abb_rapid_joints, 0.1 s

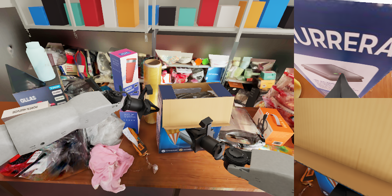R joints -58 -63 87 116 -70 7 -22, 600 -118 220, 82 54 -19, 54 -84 -1, 0. L joints 75 46 -86 -89 65 14 34, 675 18 273, 22 -87 -43, -97 -25 0, 0. Torso joints -82. Base. Camera 153 59 711, 82 1 -58, 1 -100 0
T_ROB_R: MoveAbsJ [-57.6,-63.1,87.0,115.8,-69.5,6.8,-22.1], vmax, fine, tool0;
T_ROB_R: g_MoveTo 0.0;
T_ROB_L: MoveAbsJ [74.7,46.3,-86.4,-88.7,65.2,14.0,33.6], vmax, fine, tool0;
T_ROB_L: g_MoveTo 0.0;
Set_torso [-81.5];
Set_base [0.0,0.0,0.0];

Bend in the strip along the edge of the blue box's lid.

T_ROB_R: MoveAbsJ [-57.9,-63.3,86.8,116.2,-70.0,6.0,-22.1], vmax, fine, tool0;
T_ROB_L: MoveAbsJ [74.8,46.2,-86.4,-88.7,65.1,14.1,33.9], vmax, fine, tool0;
